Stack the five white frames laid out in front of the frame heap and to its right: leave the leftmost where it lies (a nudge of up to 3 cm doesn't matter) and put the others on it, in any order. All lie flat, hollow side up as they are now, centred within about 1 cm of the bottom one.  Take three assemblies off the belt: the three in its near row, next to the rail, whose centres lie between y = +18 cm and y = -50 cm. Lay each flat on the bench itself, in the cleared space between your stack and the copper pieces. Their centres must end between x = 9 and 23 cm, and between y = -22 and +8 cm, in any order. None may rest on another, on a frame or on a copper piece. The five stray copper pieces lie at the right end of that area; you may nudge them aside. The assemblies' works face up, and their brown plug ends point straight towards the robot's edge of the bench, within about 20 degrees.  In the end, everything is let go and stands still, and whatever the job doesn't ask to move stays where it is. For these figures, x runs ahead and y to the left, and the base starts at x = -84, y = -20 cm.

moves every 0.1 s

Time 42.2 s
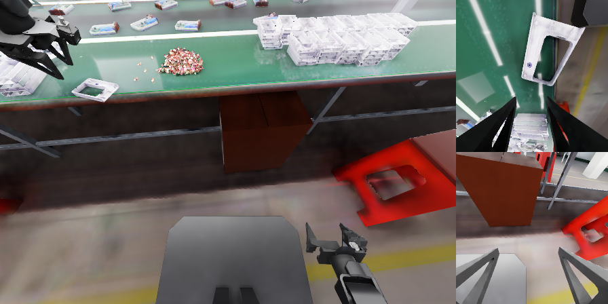C560 R575632259510551586599485497099e574570150 L393556342490599511493511401049e381493272

L518504506491516497500
L520504507493515497500
L525499502493515498500
L519495503497511500500
L519500500498505499500
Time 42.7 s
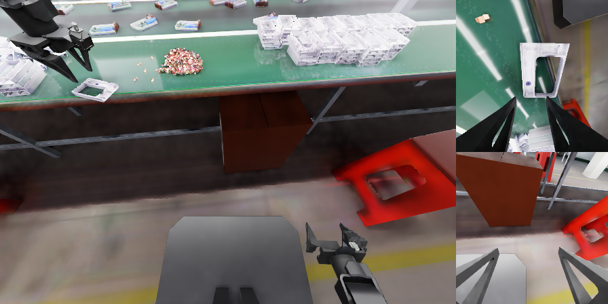C560 R575632259510551586599485497099e574570150 L400560344495600501473499404049e389489280

L514501501e510487504
L513500502e511486504
L509497502
L510497503
L510498502
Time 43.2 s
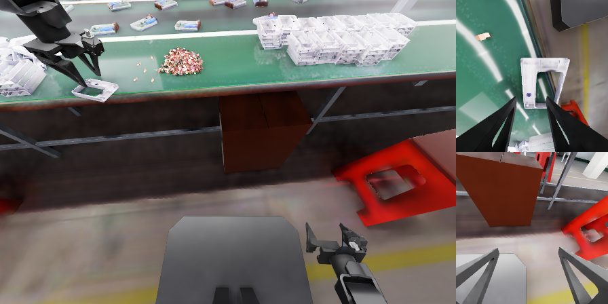C560 R575632259510551586599485497099e574570150 L404562343496600499473498404049e391486281

L511497503
L511496503
L509495503
L505495503
L504494504
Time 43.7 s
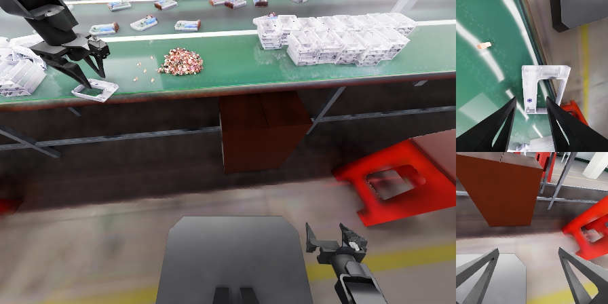C560 R575632259510551586599485497099e574570150 L407563342496600499473498404049e392486282

L504494504
L505494504
L505494504
L503495503
L502497501
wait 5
L500503499
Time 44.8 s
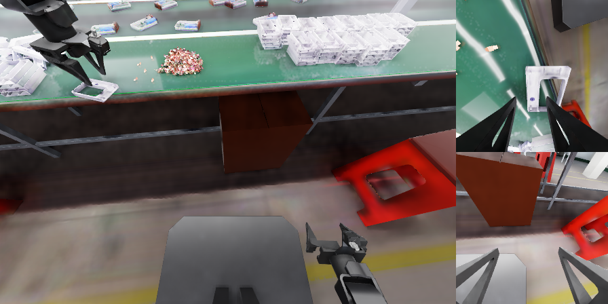C560 R575632259510551586599485497099e574570150 L408562343496600501472499404049e393485282

L500506499
L499508497
L498510496
L497511495
L496509496e493509498
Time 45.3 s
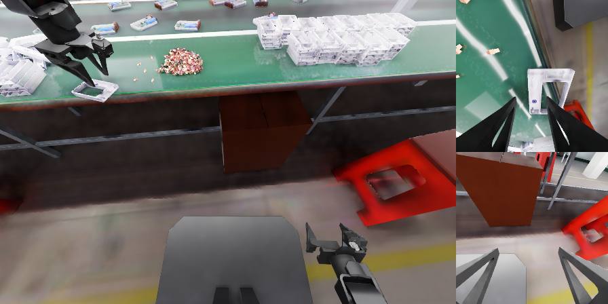C560 R575632259510551586599485497099e574570150 L408563344494600502471501404049e393485282

L497507496e494509498
L500508497
L497506497
L496505498
L496505497
